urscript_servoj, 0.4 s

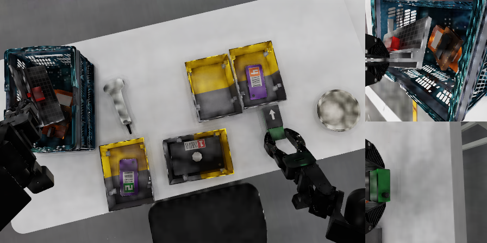R joints -64 -48 146 -100 89 48 48, 360 -280 43, 72 -2 -69, 3 100 -1, 50. L joints -64 60 -77 -89 -81 -26 -46, 596 393 223, 64 24 -73, -16 97 17, 5. Camera 384 24 853, 11 -2 -99, -25 -97 -1
servoj([-1.1211, -0.8456, 2.5406, -1.7509, 1.5506, 0.8362, 0.8405]) # right
rq_move(124) # right
servoj([-1.1236, 1.0482, -1.3525, -1.5498, -1.4210, -0.4607, -0.7966]) # left
rq_move(242) # left

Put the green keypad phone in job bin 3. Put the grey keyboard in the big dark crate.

rq_move(235) # right
servoj([-1.0196, 0.9756, -1.3173, -1.4462, -1.5144, -0.4005, -0.7388]) # left
rq_move(255) # left
